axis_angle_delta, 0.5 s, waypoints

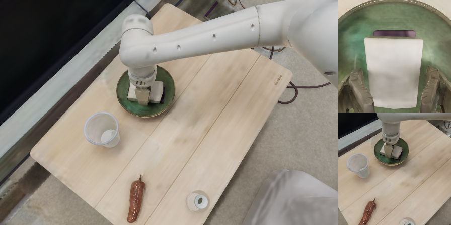R 729 -26 52, 0 0 -100, 48 -88 0, 93. Camera 458 231 819, 19 -29 -94, -83 -56 0

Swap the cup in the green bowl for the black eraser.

position: 0.0 0.0 1.8; gripper: 9.4
